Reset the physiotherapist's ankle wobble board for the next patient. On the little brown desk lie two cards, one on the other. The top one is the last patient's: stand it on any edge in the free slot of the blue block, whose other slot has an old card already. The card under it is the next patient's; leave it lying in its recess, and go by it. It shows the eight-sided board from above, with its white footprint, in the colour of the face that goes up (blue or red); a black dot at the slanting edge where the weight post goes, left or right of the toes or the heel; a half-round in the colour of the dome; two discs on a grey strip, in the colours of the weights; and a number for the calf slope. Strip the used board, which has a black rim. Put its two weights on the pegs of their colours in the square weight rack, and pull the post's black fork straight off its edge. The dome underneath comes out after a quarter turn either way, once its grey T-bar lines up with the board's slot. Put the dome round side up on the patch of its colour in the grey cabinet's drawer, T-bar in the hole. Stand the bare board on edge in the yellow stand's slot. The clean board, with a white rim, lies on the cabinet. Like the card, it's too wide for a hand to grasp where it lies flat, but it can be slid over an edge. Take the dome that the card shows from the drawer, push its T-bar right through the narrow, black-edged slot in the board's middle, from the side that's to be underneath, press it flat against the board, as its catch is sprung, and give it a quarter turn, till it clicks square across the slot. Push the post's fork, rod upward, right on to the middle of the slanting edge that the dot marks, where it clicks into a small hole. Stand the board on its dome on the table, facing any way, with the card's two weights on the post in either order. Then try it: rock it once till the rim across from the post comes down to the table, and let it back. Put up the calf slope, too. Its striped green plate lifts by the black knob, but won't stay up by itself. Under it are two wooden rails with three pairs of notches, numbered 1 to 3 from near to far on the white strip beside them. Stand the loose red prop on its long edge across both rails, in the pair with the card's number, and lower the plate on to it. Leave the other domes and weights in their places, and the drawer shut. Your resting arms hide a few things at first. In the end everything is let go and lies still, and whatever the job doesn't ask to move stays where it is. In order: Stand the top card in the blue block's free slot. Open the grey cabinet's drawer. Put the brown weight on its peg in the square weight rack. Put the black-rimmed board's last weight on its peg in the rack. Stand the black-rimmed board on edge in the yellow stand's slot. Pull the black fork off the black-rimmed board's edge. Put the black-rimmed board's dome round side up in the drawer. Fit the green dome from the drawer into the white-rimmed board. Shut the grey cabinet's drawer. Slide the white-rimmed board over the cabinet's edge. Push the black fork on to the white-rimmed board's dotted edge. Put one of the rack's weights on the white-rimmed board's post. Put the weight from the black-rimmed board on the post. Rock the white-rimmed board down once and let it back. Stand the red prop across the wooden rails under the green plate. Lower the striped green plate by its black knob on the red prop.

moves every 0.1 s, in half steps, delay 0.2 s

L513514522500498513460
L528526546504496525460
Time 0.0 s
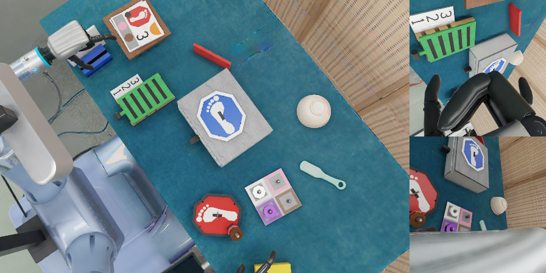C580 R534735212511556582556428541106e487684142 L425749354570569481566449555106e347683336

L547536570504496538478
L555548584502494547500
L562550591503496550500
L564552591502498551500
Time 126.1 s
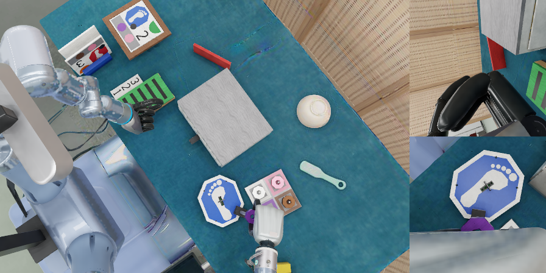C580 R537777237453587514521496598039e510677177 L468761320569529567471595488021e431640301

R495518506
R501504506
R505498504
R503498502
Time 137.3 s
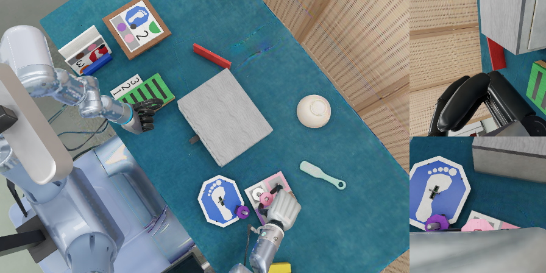C580 R546781248451578538566505575039e509683172 L468761320569529567471595488022e431640301

R467486468504494505490
R478496486504496505490
R482504491
R486518499
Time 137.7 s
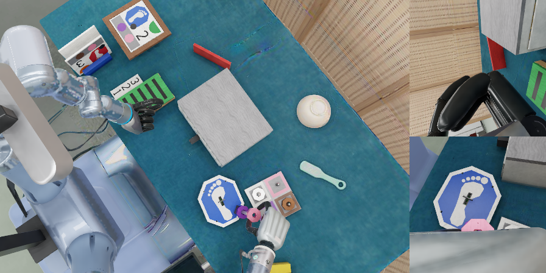C580 R537778238444573539563507577039e506678164 L468761320569529567471595488022e431640301

R486526509
R493514512
R500500510
R501494508
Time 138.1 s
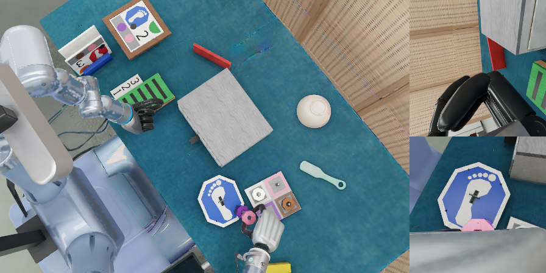C580 R534782236443573538562508578039e505680163 L468761320569529567471595488022e431640301

R500494510
R500494510
R500494510
R500494510
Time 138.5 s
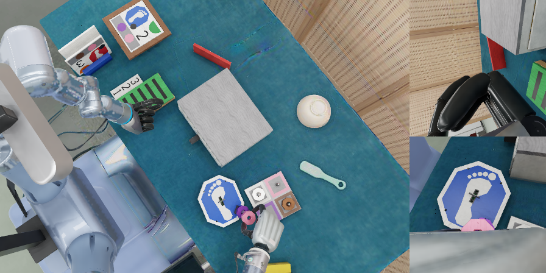C580 R534782236443573538562508578039e505681163 L468761320569529567471595488022e431640301

R500496507
R499498504
hold
hold
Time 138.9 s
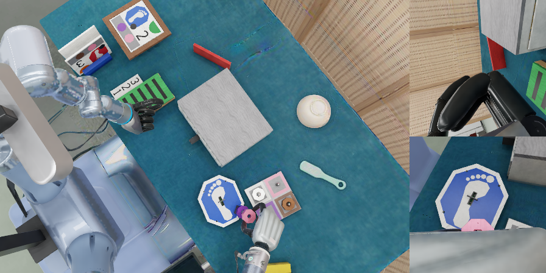C580 R534782237443573539562507578039e505681164 L468761320569529567471595488022e431640301

R500504503502500501490
R501508508
R502510504501500498490
R499510502
R498512499
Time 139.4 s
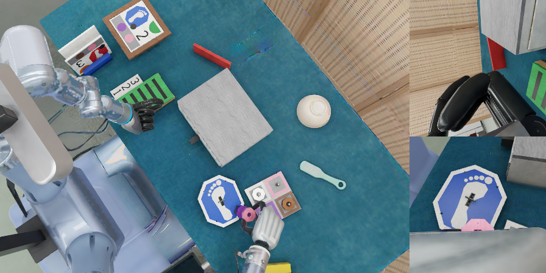C580 R534782239443572539562506578039e505682164 L468761320569529567471595488022e431640301

R500512497
R500514497
R500514497
R498514496
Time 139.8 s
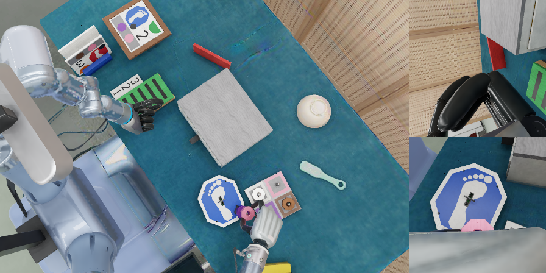C580 R534784239443572540562506578039e505685164 L468761320569529567471595488022e431640301

R500514497
R497514498
R497514498
R500514497
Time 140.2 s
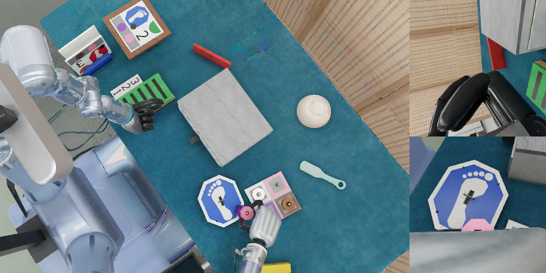C580 R533787239443572540562506578039e505687164 L468761320569529567471595488022e431640301

R500514497
R498514496
R495516496
R495518496
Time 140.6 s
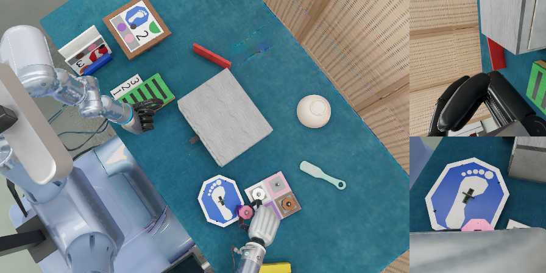C580 R533789240443572540562506578039e505689165 L468761320569529567471595488022e431640301

R498516496
R501508496
R501504496
R500502497
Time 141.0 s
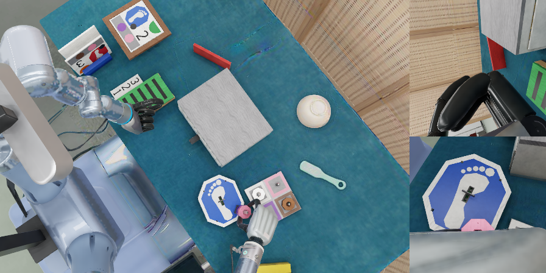C580 R532792240443572540562506578039e505692165 L468761320569529567471595488022e431640301

R500502497
R501502496
R501502496
R501502496
hold
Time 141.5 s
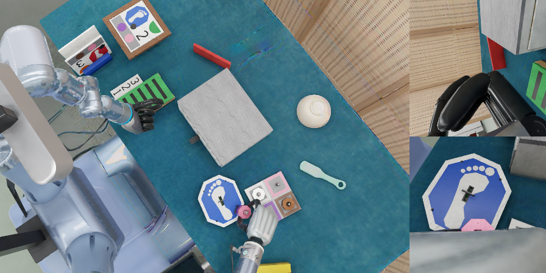C580 R532792240443572540562506578039e505692165 L468761320569529567471595488022e431640301

hold
R500500497500500500521
R500500500500500500521
R500500500500500500513
hold
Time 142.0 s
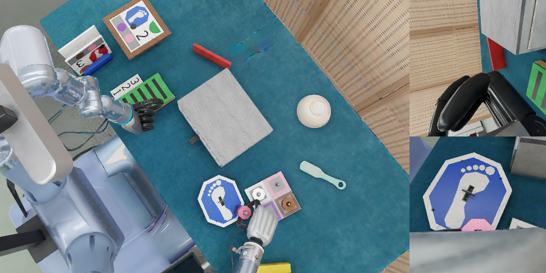C580 R532792239443572540562506578045e505692165 L468761320569529567471595488022e431640301

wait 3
R507472498
R514444495
R517442498
R511454498
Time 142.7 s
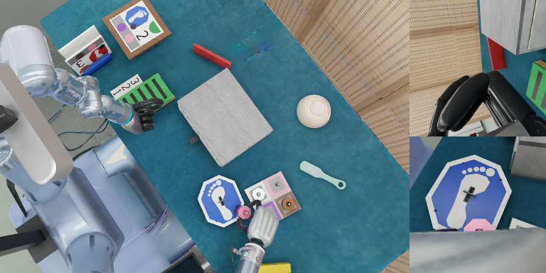C580 R533789239443572540563506578050e505689164 L468761320569529567471595488022e431640301

R496474502498496499487
R488486506498494499487
R470498517500492497494
R458506526499488494500
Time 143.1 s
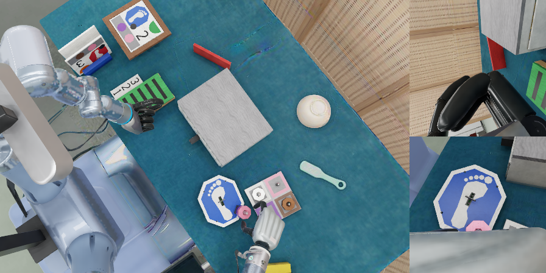C580 R534781238443572539562506579045e505682164 L468761320569529567471595488022e431640301

R422518541499482494500
R399524552498474489500
R382526561502472494500
R380524563502474497500
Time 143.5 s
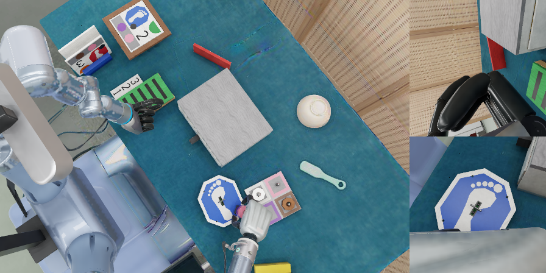C580 R524784243446579529551504586041e504686162 L468761320569529567471595488022e431640301

R406520549501478496500
R427514538501484498500
R466508519501492498500
R486502509
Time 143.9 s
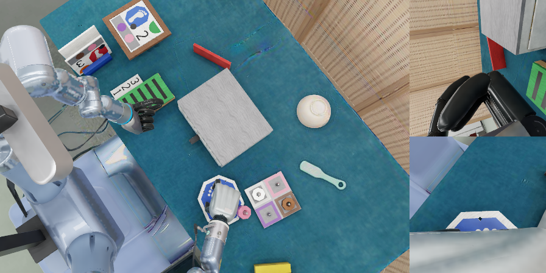C580 R504789253446582519536502593041e504694165 L468761320569529567471595488022e431640301

hold
hold
hold
hold
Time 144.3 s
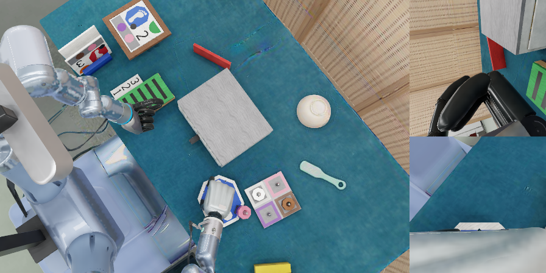C580 R501790254445582518533501594041e505695167 L468761320569529567471595488022e431640301

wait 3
R499504502
R499510502
R498512499
R500514497
R498516496
R497514498
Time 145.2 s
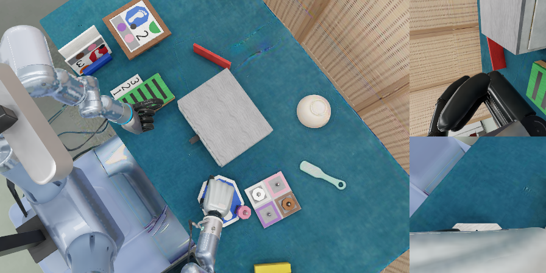C580 R501791255446582519533501594041e505696167 L468761320569529567471595488022e431640301

R497514498
R497516498
R496514495
R498516493
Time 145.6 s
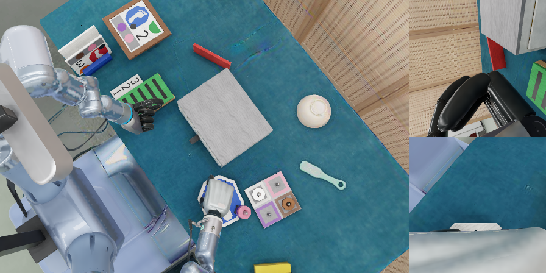C580 R501793256446582519533500594041e504699168 L468761320569529567471595488022e431640301

R498518493
R498518493
R498518493
R499520492
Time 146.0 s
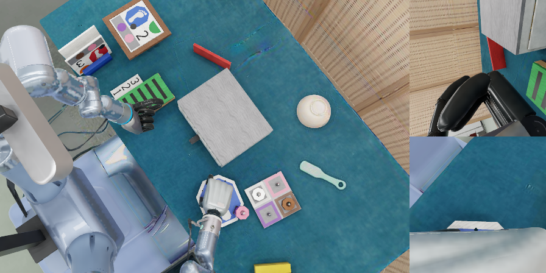C580 R501796256446582519533500594041e504701168 L468761320569529567471595488022e431640301

R499518492
R499518492
R499520492
R499518492
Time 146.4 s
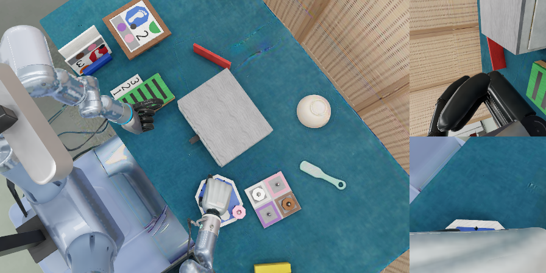C580 R500798256445582519533500594041e503703168 L468761320569529567471595488022e431640301

R499518492
R499518492
R499514492
R499514492
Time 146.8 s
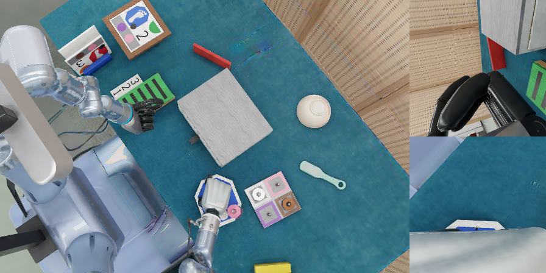C580 R500800257445582519533500594041e502705169 L468761320569529567471595488022e431640301

R499518492
R500500500500500500500
R500500500500500500500
hold
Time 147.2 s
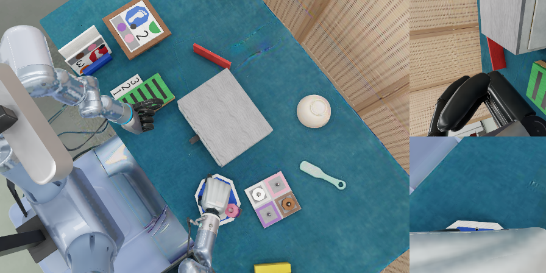C580 R500801257446581520533499594041e502706169 L468761320569529567471595488022e431640301

hold
hold
hold
R498506499497500490500
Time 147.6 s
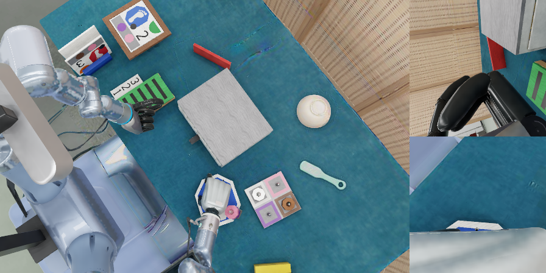C580 R500801257446581520533499594041e502706169 L468761320569529567471595488022e431640301

R497510500493500482500
R491512498492502484500
R500500500500500500500
R500500500500500500500
R510500497496500492500
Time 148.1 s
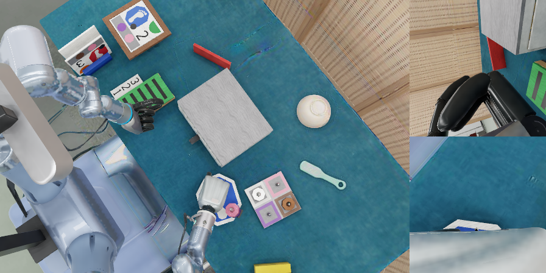C580 R500801259454587518533497594041e502707171 L468761320569529567471595488022e431640301

hold
R494500501
R496502499
hold
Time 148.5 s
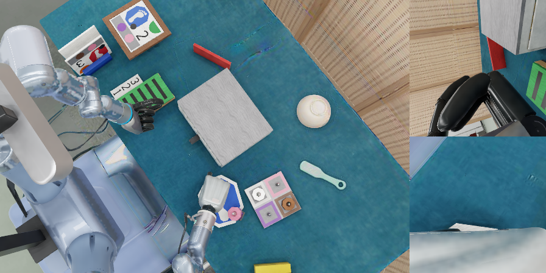C580 R501801258456588518533498594041e503707171 L468761320569529567471595488022e431640301

hold
hold
hold
R496502499496500502500
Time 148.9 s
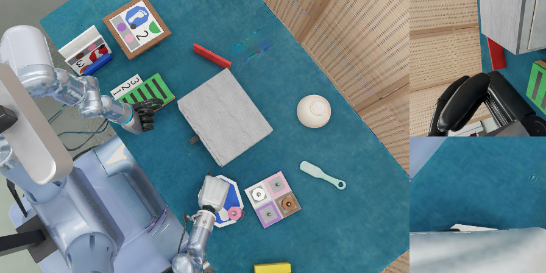C580 R500801258455588518533498594041e503707172 L468761320569529567471595488022e431640301

R491504498491498506500
R490502497487498508500
R490502497488500506500
R493502500493500502500
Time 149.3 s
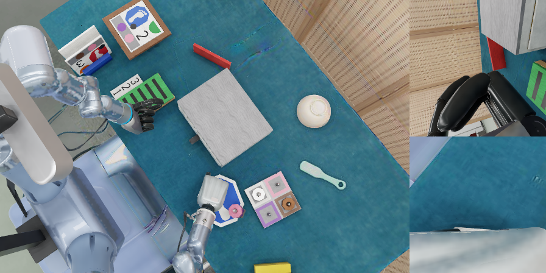C580 R499802258453587514533503594041e504706174 L468761320569529567471595488022e431640301

hold
hold
hold
hold
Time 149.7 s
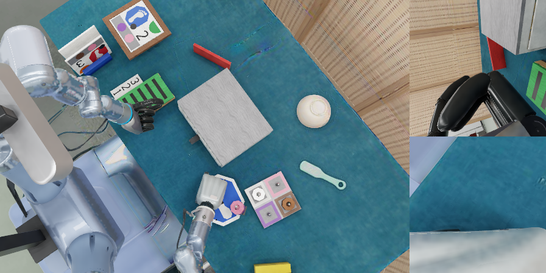C580 R498802258451587510532508594041e507703178 L468761320569529567471595488022e431640301

R506490499 L506508509494478491511
R510480497 L511514518489458482511
R512474497 L516520525482442474507
R512474497 L519522532478434469500
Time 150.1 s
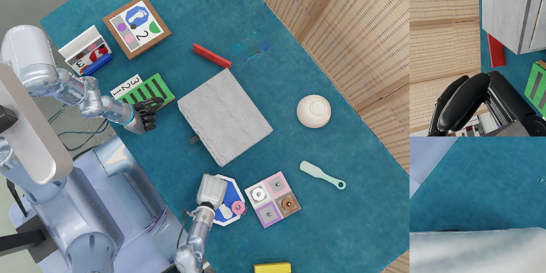C580 R498801258451587510532508594041e507702178 L468762321562528573476596483027e431642303

R514472498 L522522534476432465500
R514472498 L519524534475432464500
R516472499 L519524534475434464500
R514474498 L519524534473436462500e498560546
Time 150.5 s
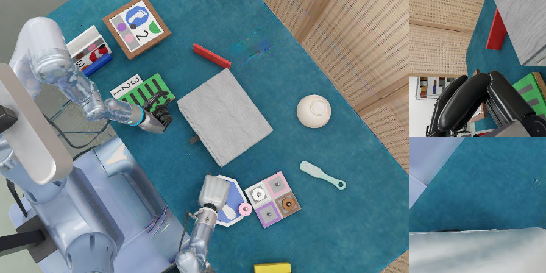C580 R500796257451587509532508594041e508697177 L472766328530531590511593464029e433651312

R510464500 L520522533473438460500e492564547
R504454501 L523522532474442458500
R504436508 L519524534470440457500
R506422512503502500500 L520522537467440458500
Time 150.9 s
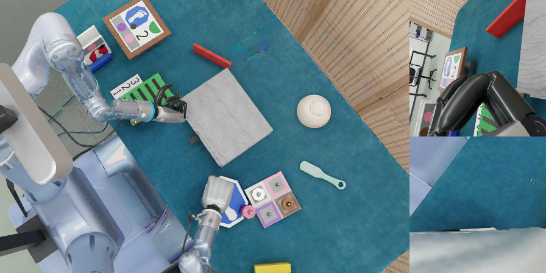C580 R502790256451587509533508594041e510690177 L476770335498546589553576462029e432663322

R509426514 L520522540466442459500
R512436517502502497500 L520520543464444458500
R509464512 L518520546463444460500
R502486507 L518520549460442463500e466544525
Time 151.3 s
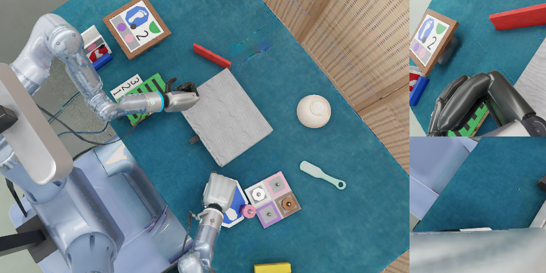C580 R503777257451587511534508594041e511678178 L481775342481570569586546477029e425677332

L520520550460442463500e468540519
L520520550460444463500
L517520550459446462500
L519520552459446462500
